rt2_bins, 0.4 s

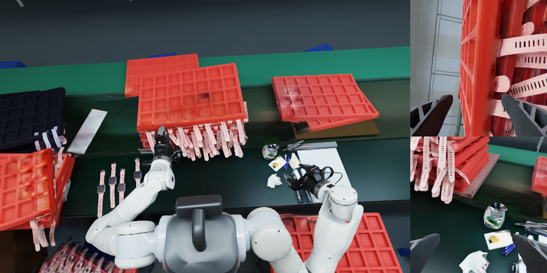R 255 -399 233, 75 31 -58, 39 -92 1, 82. L 468 140 285, 98 -5 -19, -19 -16 -97, 56. Camera -105 -18 1165, 52 -2 -86, -7 -100 -2

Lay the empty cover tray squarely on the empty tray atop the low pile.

0 128 128 128 128 128 128 0 129 76 132 137 137 164 86
